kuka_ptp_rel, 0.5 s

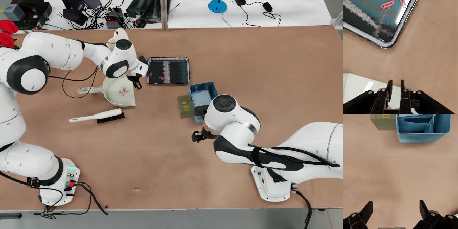R joints 39 -32 33 -161 24 131 42, 113 -196 186, 0 -1 -100, 19 -98 1, 88. L joints -15 32 -24 -116 19 143 14, 477 162 53, -2 -1 -100, -89 -45 2, 20. Camera -192 -29 1141, 41 -1 -91, -2 -100 0

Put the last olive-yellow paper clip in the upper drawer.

R: GRIP(88.7)
L: PTP_REL {A1 1.09, A2 0.69, A3 1.27, A4 -1.12, A5 0.54, A6 2.03, A7 1.43}
L: GRIP(20.0)
